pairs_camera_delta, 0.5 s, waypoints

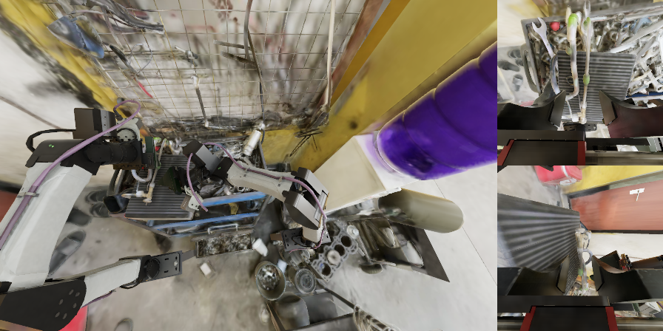R -286 72 544, -84 54 5, -33 -44 -84, 47. L -362 -9 550, -6 -9 99, 100 -2 6, 72. Camera 731, 8 -42 -90

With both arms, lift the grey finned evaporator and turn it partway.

R: position x=-20 y=+22 z=-4 rotation rx=+0.7 ry=-1.8 rz=-3.0 grip=-1 | L: position x=+1 y=-2 z=+5 rotation rx=+0.8 ry=-0.3 rz=-0.2 grip=-1
